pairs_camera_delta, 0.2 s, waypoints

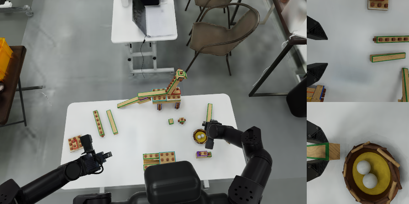R 373 147 1507, 12 -5 99, -98 -17 11, 31. L -269 300 1230, 8 13 99, 93 -36 -3, 47. Camera 1464, -1 -45 -89

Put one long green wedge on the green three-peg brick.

R: position x=-2 y=+16 z=-24 rotation rx=+0.5 ry=+3.3 rz=+8.9 grip=-31 | L: position x=+0 y=+0 z=+0 rotation rx=-0.1 ry=+0.1 rz=+0.0 grip=+1
